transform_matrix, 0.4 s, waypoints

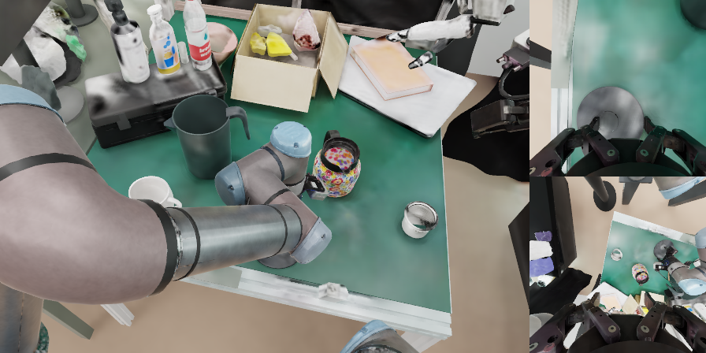R 381 -367 434, 48 0 -88, -2 100 -1, 87. L 440 -60 5, -10 2 -99, 97 -23 -11, 87. Camera -3 -7 858, 58 -2 -82, -1 -100 1
right matrix: -0.875 -0.019 0.483 0.381 -0.020 1.000 0.002 -0.367 -0.483 -0.008 -0.876 0.434; gripper: 0.087
left matrix: 0.228 0.968 -0.102 0.440 0.974 -0.226 0.024 -0.060 0.000 -0.105 -0.994 0.005; gripper: 0.087

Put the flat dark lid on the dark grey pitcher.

left matrix: 0.229 0.968 -0.106 0.430 0.973 -0.228 0.026 -0.058 0.001 -0.109 -0.994 0.005; gripper: 0.088
